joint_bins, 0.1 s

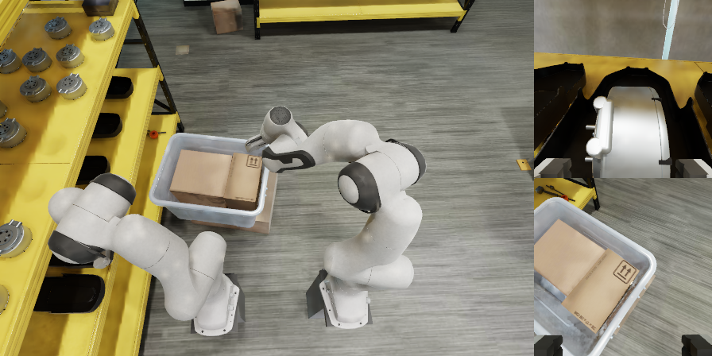R joints -14 14 40 -129 -22 158 62, 537 22 241, 31 14 -94, 43 -90 0, 76. L joints 67 26 -5 -139 137 133 -121, 187 735 69, -11 84 -53, 99 13 0, 67. Camera -196 50 1261, 49 -2 -87, -5 -100 -1

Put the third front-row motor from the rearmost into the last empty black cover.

128 128 128 128 128 128 128 255 128 128 128 128 128 128 128 218
